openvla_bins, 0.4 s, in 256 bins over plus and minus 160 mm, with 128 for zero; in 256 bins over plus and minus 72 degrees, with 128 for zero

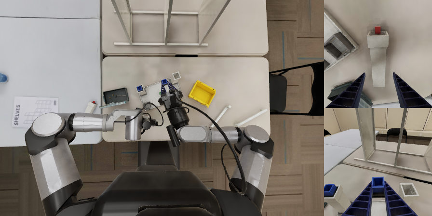R 14 -132 627, -33 -91 26, 94 -34 4, 24. L -161 61 775, -11 0 99, -24 97 -3, 59. Camera 849, 4 -2 -100

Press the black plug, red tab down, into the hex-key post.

155 110 135 128 128 128 1 128 128 128 128 128 128 148
